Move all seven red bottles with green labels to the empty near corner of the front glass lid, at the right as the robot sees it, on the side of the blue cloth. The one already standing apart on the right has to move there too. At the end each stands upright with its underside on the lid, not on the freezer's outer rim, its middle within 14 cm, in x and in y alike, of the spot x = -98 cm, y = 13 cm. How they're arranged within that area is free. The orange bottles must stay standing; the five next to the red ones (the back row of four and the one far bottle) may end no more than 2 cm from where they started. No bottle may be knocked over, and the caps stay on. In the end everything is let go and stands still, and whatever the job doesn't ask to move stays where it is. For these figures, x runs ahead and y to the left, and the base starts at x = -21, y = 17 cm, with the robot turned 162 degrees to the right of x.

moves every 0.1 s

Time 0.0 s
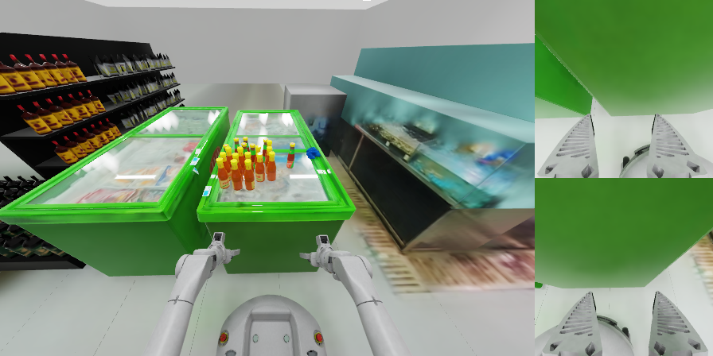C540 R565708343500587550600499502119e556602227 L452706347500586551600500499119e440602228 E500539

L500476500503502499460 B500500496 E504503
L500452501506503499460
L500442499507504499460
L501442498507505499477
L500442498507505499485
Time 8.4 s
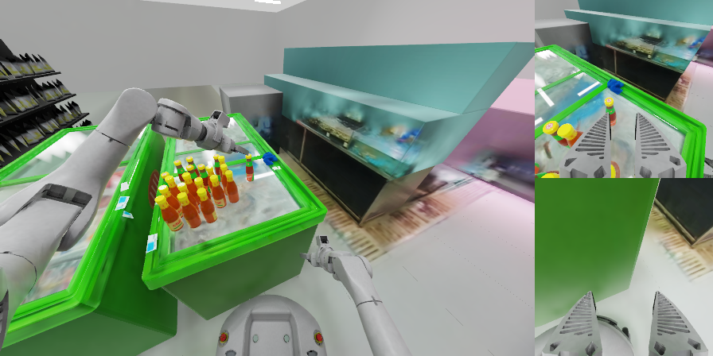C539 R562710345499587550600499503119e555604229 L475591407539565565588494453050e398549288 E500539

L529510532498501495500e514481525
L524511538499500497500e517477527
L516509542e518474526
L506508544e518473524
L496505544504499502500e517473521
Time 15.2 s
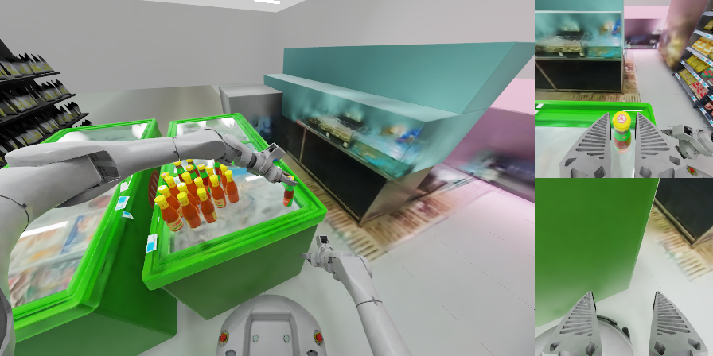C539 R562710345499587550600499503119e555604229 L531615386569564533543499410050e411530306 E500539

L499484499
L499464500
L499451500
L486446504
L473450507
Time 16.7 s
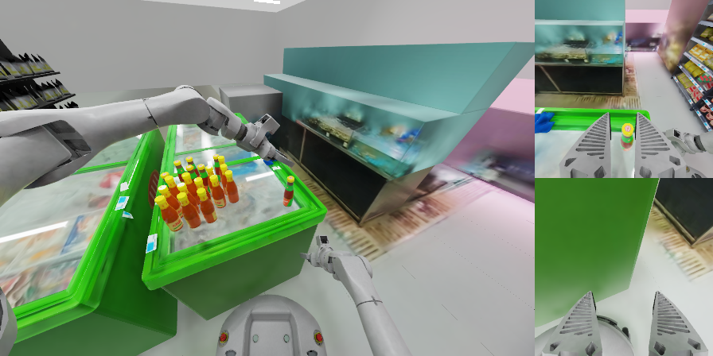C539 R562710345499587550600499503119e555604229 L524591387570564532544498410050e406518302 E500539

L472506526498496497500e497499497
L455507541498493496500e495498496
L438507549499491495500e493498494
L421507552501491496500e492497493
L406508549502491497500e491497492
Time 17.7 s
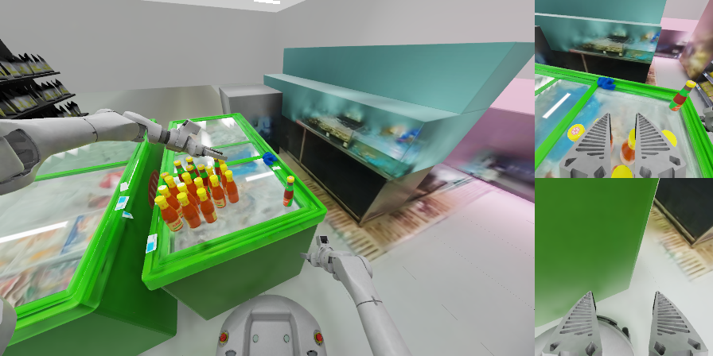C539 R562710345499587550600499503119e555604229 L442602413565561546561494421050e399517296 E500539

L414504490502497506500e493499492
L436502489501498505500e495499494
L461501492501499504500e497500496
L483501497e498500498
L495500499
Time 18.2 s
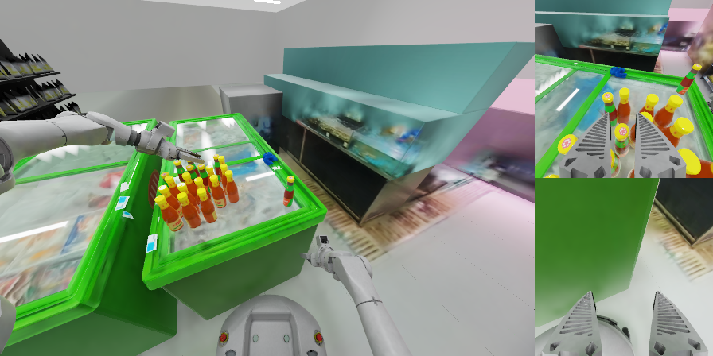C539 R562710345499587550600499503119e555604229 L420603409560564548564499423050e397517293 E500539

hold
hold
hold
hold
L500505501
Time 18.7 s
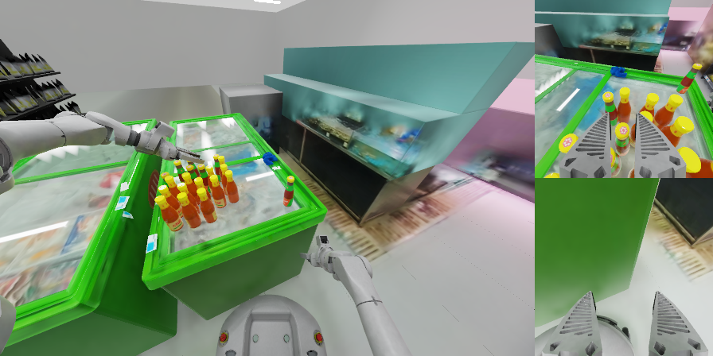C539 R562710345499587550600499503119e555604229 L420603409560564548563499423050e397517293 E500539

L499511502
L500516501
L501516500
L501515501
L500515501
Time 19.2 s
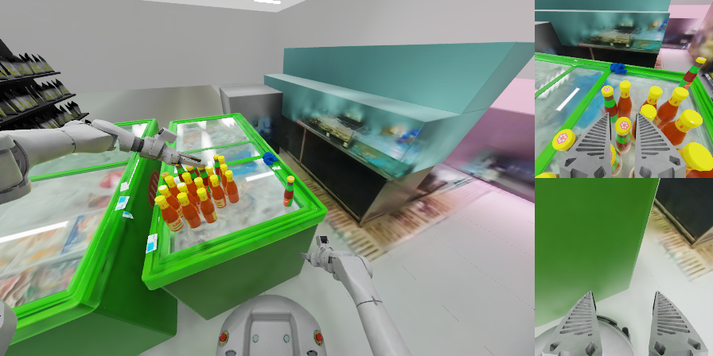C539 R562710345499587550600499503119e555604229 L419610409559565548563500422050e399521296 E500539

L501515501
L501512501e507509507
L501509501
L499507502
L499504502501500500460
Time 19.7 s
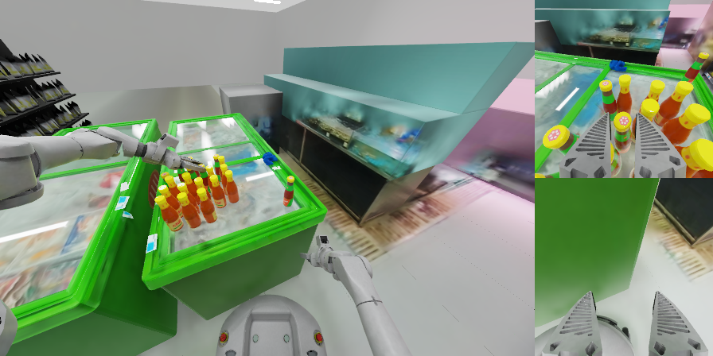C539 R562710345499587550600499503119e555604229 L419615409559565548563500422042e401524298 E500539

L500503501500500500460
L501501501500500499466
L500501501500500499466
L500495500500500500466
L501489501
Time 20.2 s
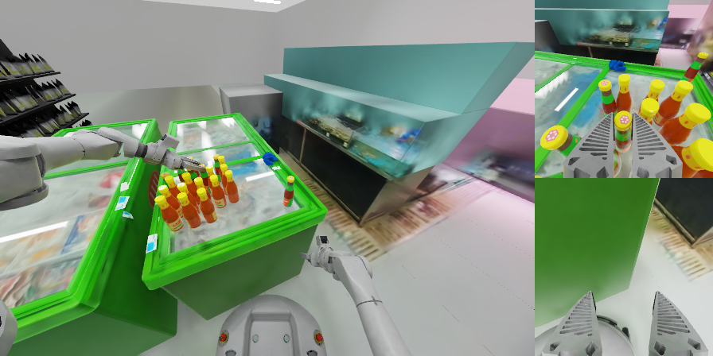C539 R562710345499587550600499503119e555604229 L420615409560565547562499422035e401524298 E500539

L499474503
L499463504
L499452504
L498446503
L499443503
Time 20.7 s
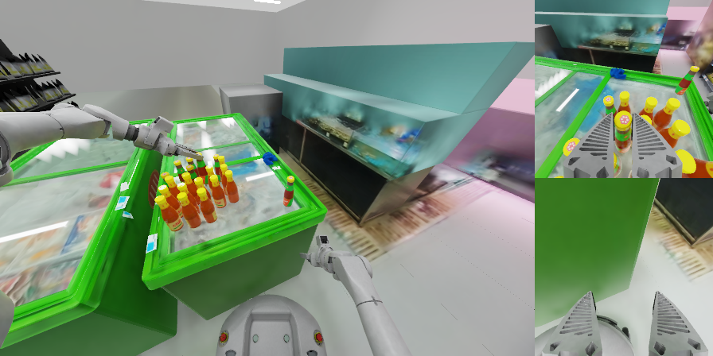C539 R562710345499587550600499503119e555604229 L420596410560565547563499422035e398513294 E500539

L499444502
L503445508501497499490
L507447513501495499490
L514452524501491500490
L520457532501489500490
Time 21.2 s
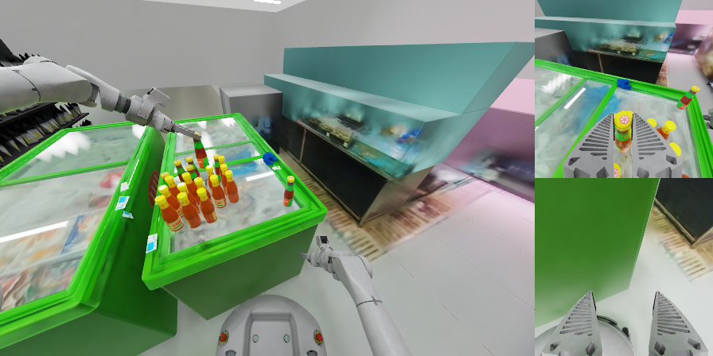C539 R562710345499587550600499503119e555604229 L423573416555565553570499429035e398502291 E500539

L526462534501488499490
L527466535501487499490
L528468535500487500490
L528469535500487500490
L526471532501488500490
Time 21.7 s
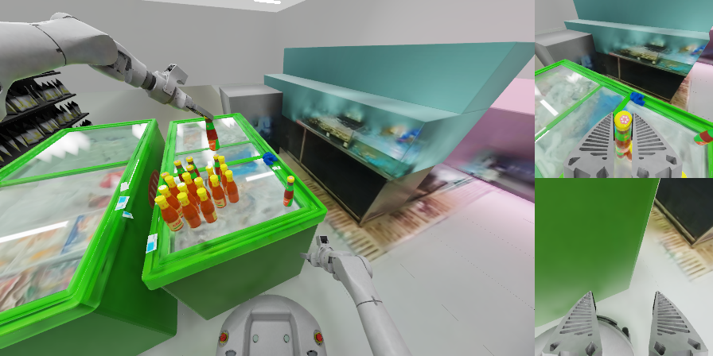C539 R562710345499587550600499503119e555604229 L435558434540565565585500447035e406494296 E500539

L523475528501490500490
L513485516500494499490
L507493506
L501497502
L501496502
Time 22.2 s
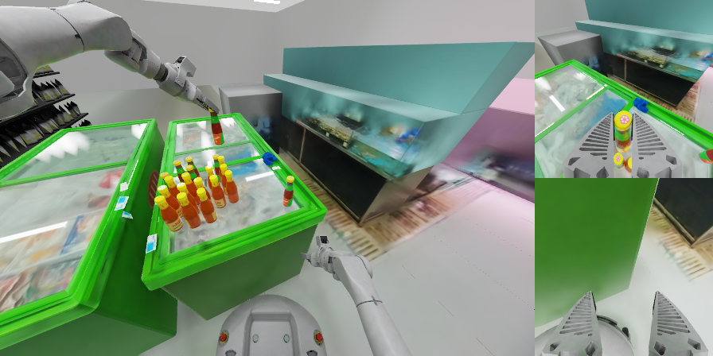C539 R562710345499587550600499503119e555604229 L439554439536565567589500454035e412492299 E500539

L502496501
L502496501
L501497501
hold
hold
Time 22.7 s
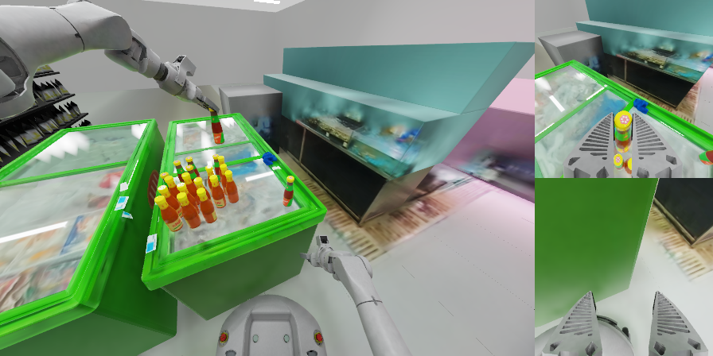C539 R562710345499587550600499503119e555604229 L439554439536564568589499454035e413493300 E500539

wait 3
L511509499500503501490e500503501
L539535497500509504490e502512507
L577569490499516507490e505525514
L609596474499522507490e507536518
L575567477499515503490e504525512
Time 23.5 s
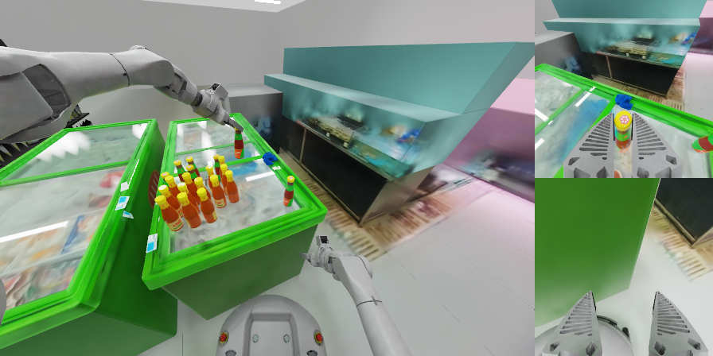C539 R563711345499587550600499503119e555604229 L470578434546567558576504435035e414501304 E500539

L583569462498516501490e505528511
L609577444500520499490e507536513
L585561449498516498490e506528509
L573549446498514497490e505526507
L576541443500513495490e505527506
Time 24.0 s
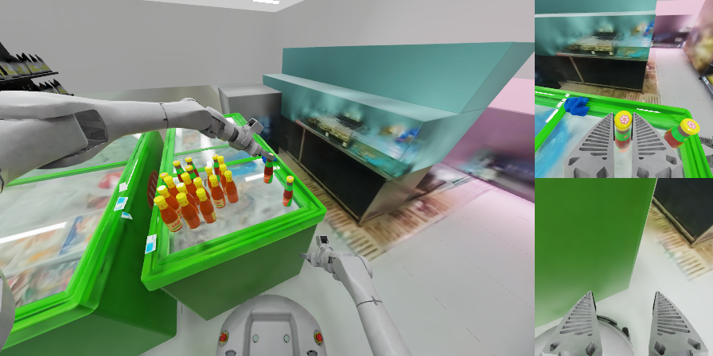C539 R562710345499587550600499503119e555604229 L511605412561566544557502418035e416514309 E500539

L567537442498512495490e505523505
L527517474499505498490e502511502
L505504495
hold
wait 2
L499506501
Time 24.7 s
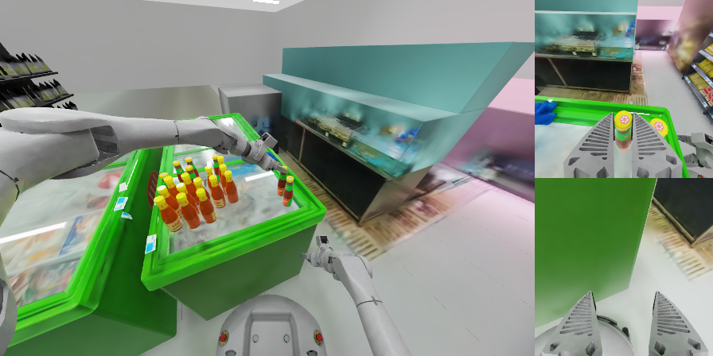C539 R562710345499587550600499503119e555604229 L523612402567564538551499414035e418519310 E500539

L499511500
L500511500
L499509500
L499506500500500500517
L499504500500500500517
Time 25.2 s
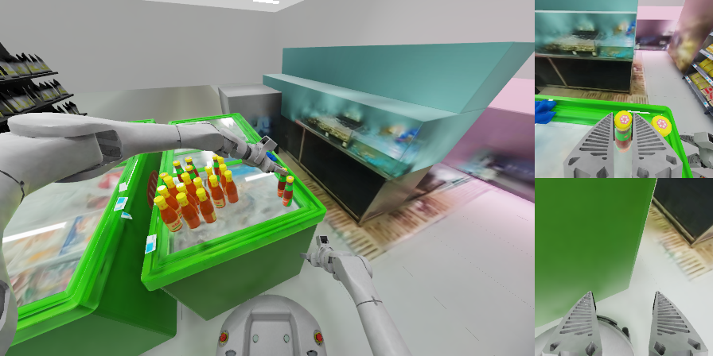C539 R562710345499587550600499503119e555604229 L523615402567564539551499414041e418521310 E500539

L499502499500500501516
L498503498
L498495498
L498486498
L499466499
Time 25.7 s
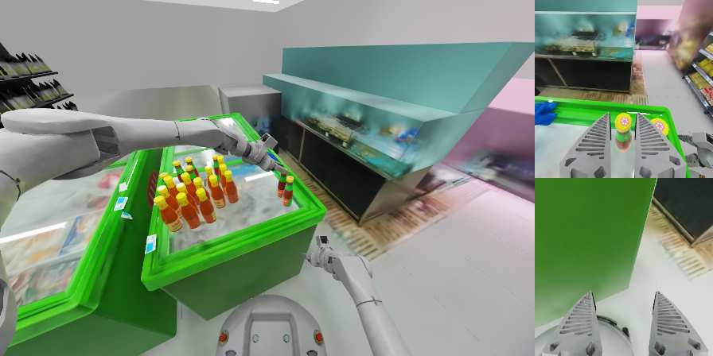C539 R562710345499587550600499503119e555604229 L523611402566564538550499414049e418519310 E500539

L499451500
L498466501
L498488500
L499501497
L500502497
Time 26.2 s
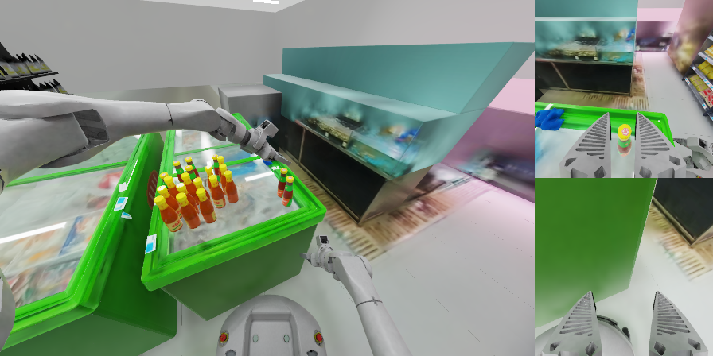C539 R562710345499587550600499503119e555604229 L523599402566564539551500414049e416513308 E500539

L499502498
L499502498
hold
hold
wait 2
L489499509500498499500e498501499
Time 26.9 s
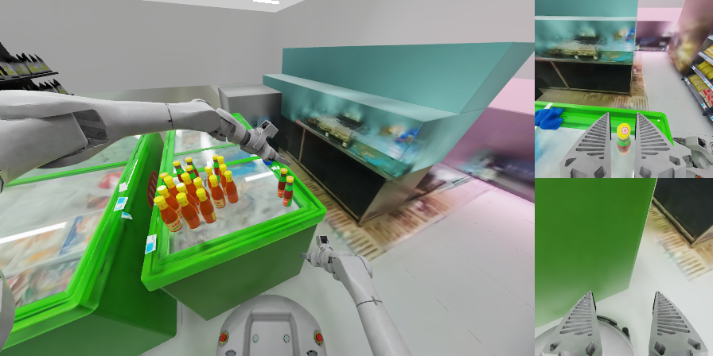C539 R562710345499587550600499503119e555604229 L522600402566564539551499414049e415513308 E500539

L459498532500493498500e491504495
L415498559501485498500e483508490
L369500573502479498500e475511485
L408503545501486499500e483508489
L388505538501484500500e482508487
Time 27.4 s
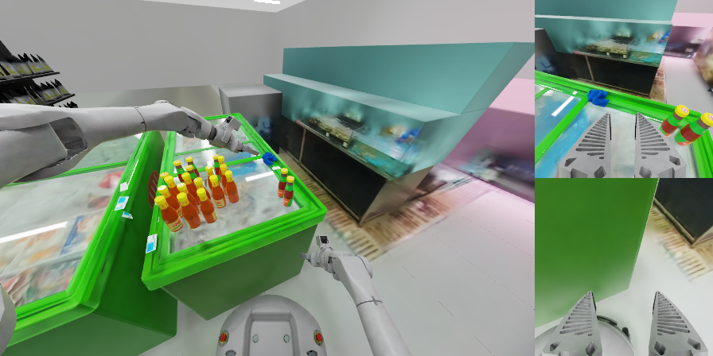C539 R562710345499587550600499503119e555604229 L480600425557562553569498428049e408516303 E500539

L344507536501479500500e476510482
L378507525500483501500e482508486
L382509507499485501500e484507486
L361511495499483502500e482507483
L395510495499486503500e486505486
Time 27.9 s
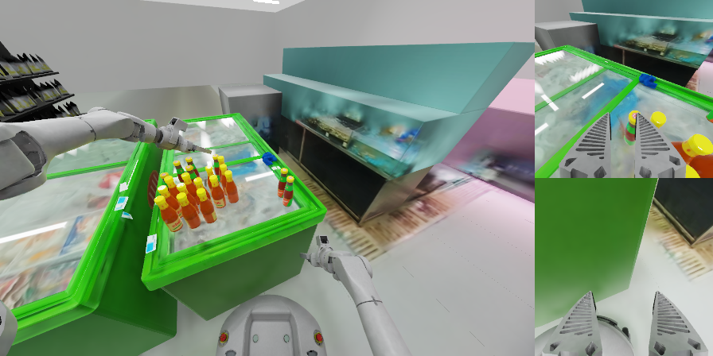C539 R562710345499587550600499504119e555604229 L416604431539563567587498451049e399519296 E500539

L424505490500490502500e490503489
L441505488499493501500e493503492
L460503492500495501500e496502495
L489502498
L498499501
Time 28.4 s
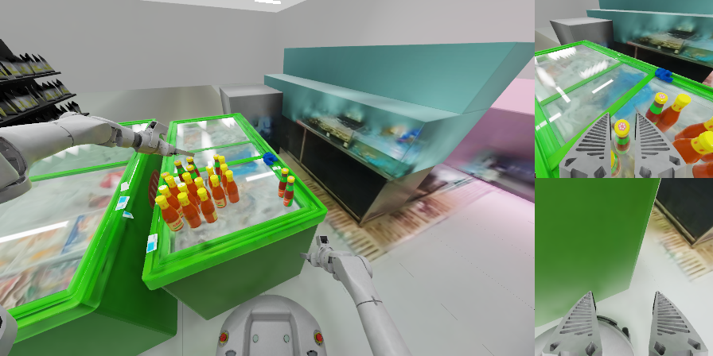C539 R561712346501587550600499501119e551606230 L398607432534564568590499456049e394521298 E500539

L499497503
L499497502
L499497502
L499498501
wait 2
L500506500
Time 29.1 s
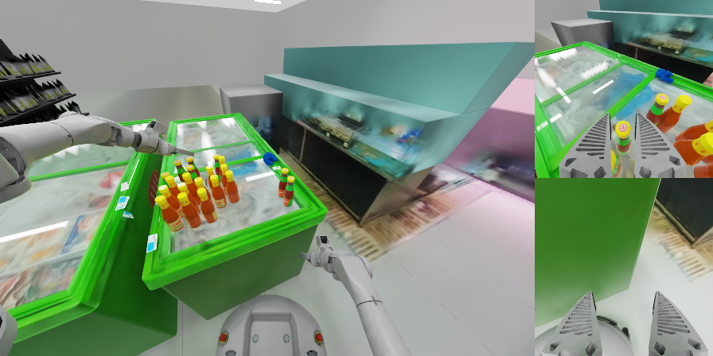C539 R561712346501587550600499501119e551606230 L398607433534564569590499456049e394522298 E500539

L499512500
L499516500
L500517499
L502518498
L502515498
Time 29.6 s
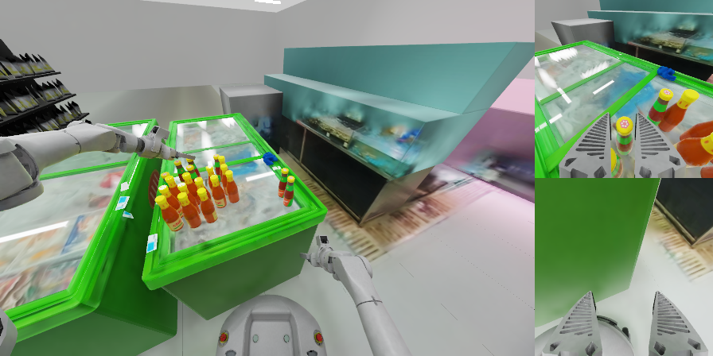C539 R561712346501587550600499501119e551606230 L398613434534564569590500456049e395525300 E500539

L501513498
L501512498
L501509498499501500460
L501505498499501500460
L500503498499500500467
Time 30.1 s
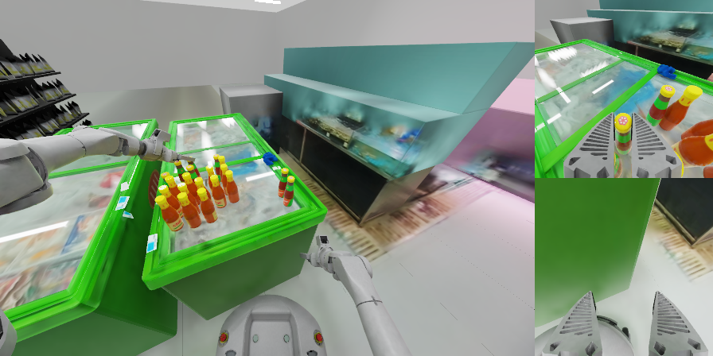C539 R561712346501587550600499501119e551606230 L398616434534564569590499456034e396526302 E500539

L500503498499500500467
L501497498499500500467
L501491499
L508483507500498500490
L515477515501496500490
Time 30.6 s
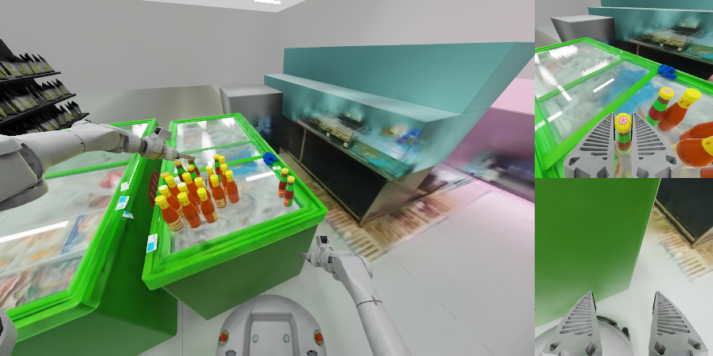C539 R561712346501587550600499501119e551606230 L400613435532565569591499458034e396524301 E500539

L526471522501495500490
L529469526501494500490
L533469527501494499490
L534470527501494499490
L534471527500494500490
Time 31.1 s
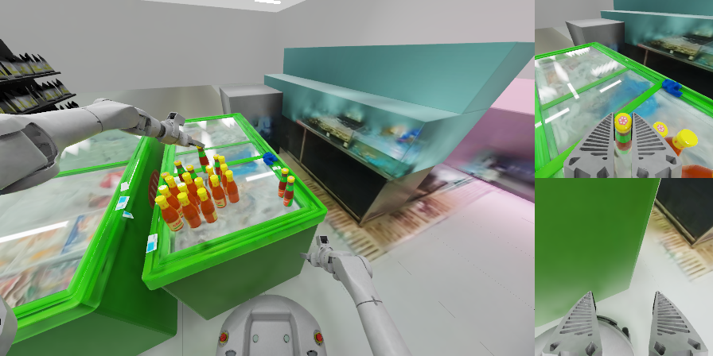C539 R561712346501587550600499501119e551606230 L413601446524565572595499469034e401519305 E500539

L535470527500494500490
L531472525501495499490
L528475522501496499490
L516485513
L508491505
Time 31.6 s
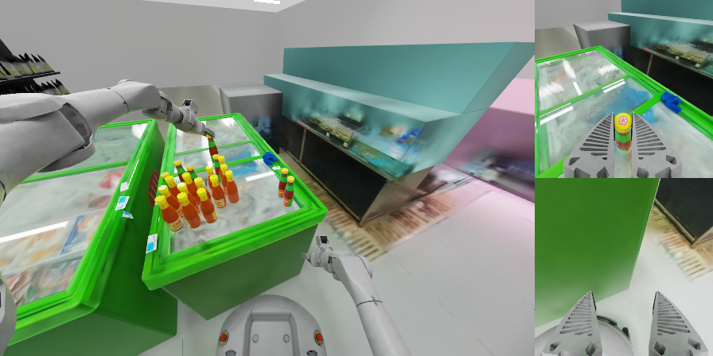C539 R561712346501587550600499501119e551606230 L425592455519565574597499476034e410515311 E500539

L501496501
L500496501
L501495501
L501495501
L501497501
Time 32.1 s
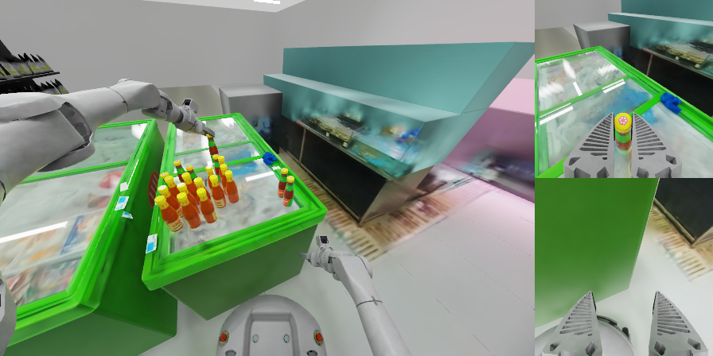C539 R561712346501587550600499501119e551606230 L424591456519565574597499476034e410515311 E500539

hold
hold
L503499501e499500499
L512499501501501501490e499501499
L525503500502504503490e498501499
L539504498503507504490e497502498
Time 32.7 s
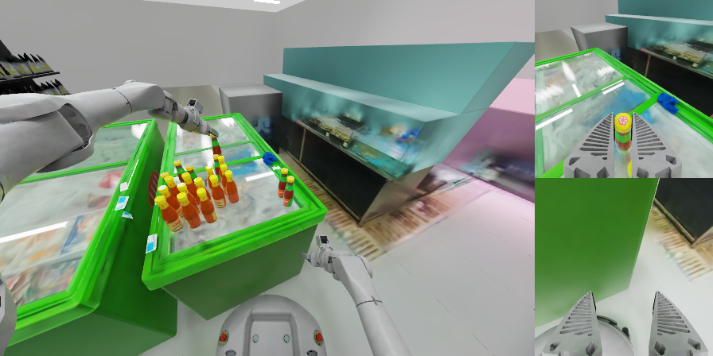C539 R561712346501587550600499501119e551606230 L431591456520564575596502473034e410515311 E500539

L550502497504508504490e497501498
L561504491504509503490e497502498
L570508483504510503490e496502498
L575511475503510502490e496503497
L577514466502510501490e496503497
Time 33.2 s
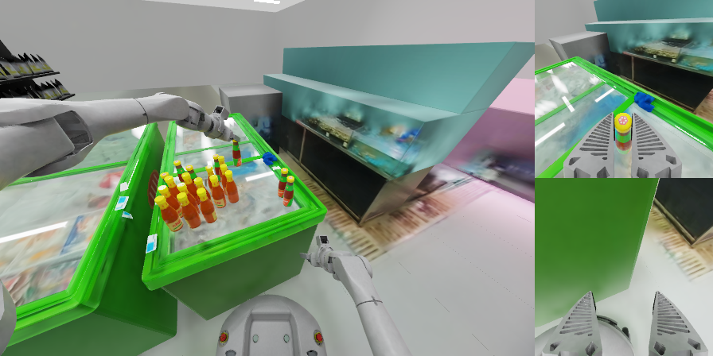C539 R561712346501587550600499501119e551606230 L464595447529560574591508459034e408516310 E500539

L578518456501510500490e496504497
L574522447500509499490e495504497
L570521440499508498490e495503497
L562520436498507498490e495503497
L555517435497507498490e495503497
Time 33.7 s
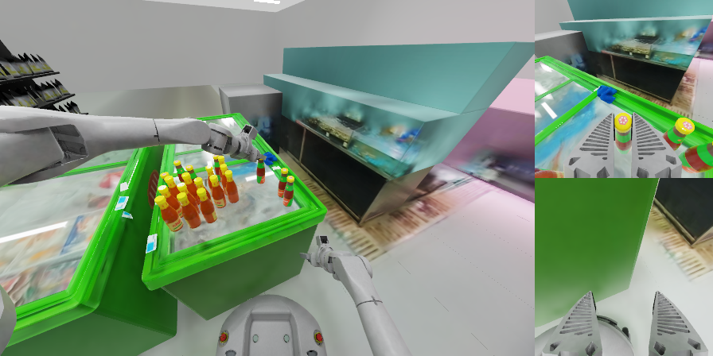C539 R561712346501587550600499501119e551606230 L498606418540561568584505446034e405518309 E500539

L545517436497506498490e496503497
L536516440496504498490e496502497
L527511450496503498490e497502498
L519506463498502498490e498501498
L510505478e498501499
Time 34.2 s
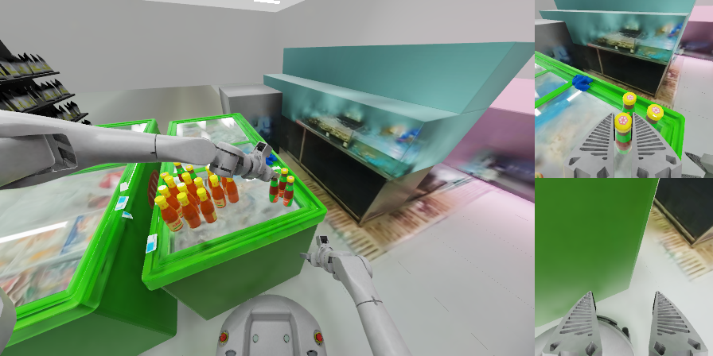C539 R561712346501587550600499501119e551606230 L512613393545564562581499442034e404519308 E500539

L504501491e499500499
hold
hold
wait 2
L500505500
L500509500
